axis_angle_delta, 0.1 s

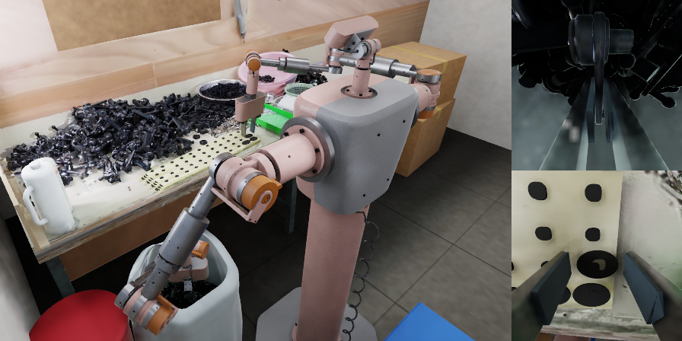R 546 -73 34, 9 4 -99, 12 -99 -3, 46. L 331 387 -377, 16 -10 -98, 57 82 1, 6. Camera -487 752 740, 63 -53 -56, -64 -77 0

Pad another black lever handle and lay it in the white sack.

right rotation: -0.24 -0.57 0.79 0.1
left position: -0.1 0.1 -0.2; rotation: 0.97 0.12 -0.18 0.2; gripper: 0.0
